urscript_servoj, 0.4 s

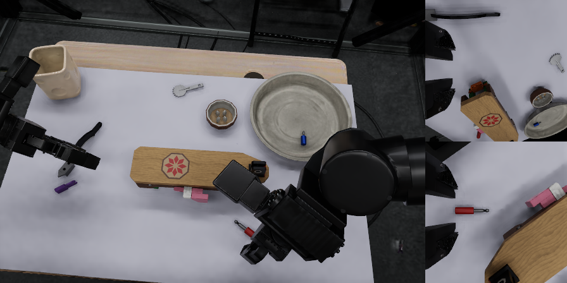R joints -107 -36 117 -128 -139 43 -49, 268 -64 74, 8 11 -99, 82 -58 0, 40. L joints -87 75 -89 -96 89 67 -32, 390 292 108, 2 -61 -79, -44 -72 54, 29. Camera 155 21 759, 41 3 -91, 7 -100 0
servoj([-1.8711, -0.6217, 2.0469, -2.2357, -2.4277, 0.7472, -0.8631]) # right
rq_move(131) # right
servoj([-1.5207, 1.3080, -1.5577, -1.6688, 1.5585, 1.1691, -0.5647]) # left
rq_move(164) # left

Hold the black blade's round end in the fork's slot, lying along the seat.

servoj([-1.8429, -0.6297, 2.0308, -2.2381, -2.4277, 0.7550, -0.8853]) # right
rq_move(135) # right
servoj([-1.5234, 1.3236, -1.5397, -1.7185, 1.6221, 1.1495, -0.3511]) # left
rq_move(166) # left
